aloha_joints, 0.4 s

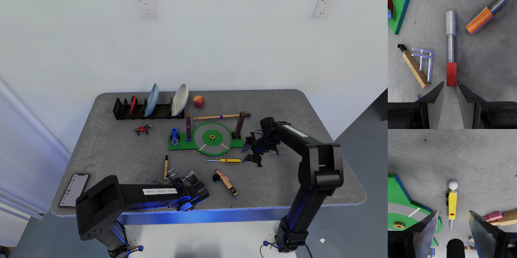R joints 1 106 74 -53 -29 95, 353 -211 58, 6 48 -88, -100 6 -3, 42. L joints -63 94 47 -34 -40 -6, 222 100 32, 61 18 -77, -60 -53 -60, 18. Camera -106 49 832, 63 -3 -78, -4 -100 1
[-1.104, 1.636, 0.816, -0.597, -0.701, -0.111, 0.19, 0.017, 1.849, 1.295, -0.917, -0.504, 1.657, 0.46]

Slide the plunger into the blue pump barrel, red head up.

[-1.079, 1.662, 0.792, -0.526, -0.700, -0.069, 0.20, 0.017, 1.849, 1.295, -0.917, -0.504, 1.658, 0.46]
